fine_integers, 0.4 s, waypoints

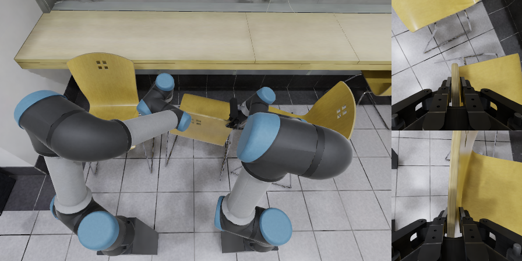R 510 -214 71, 11 40 -91, 99 -5 10, 13. L 603 129 83, 25 14 -96, 88 -44 17, 12. Camera -81 -11 988, 51 -3 -86, -2 -100 2
51015,-21367,7120,-20594,-20083,-5373,1286,60323,12942,8317,26103,16594,4530,1185

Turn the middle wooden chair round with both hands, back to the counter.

51850,-22677,7883,-20604,-19877,-5513,273,61348,11602,9856,26129,16590,4700,161
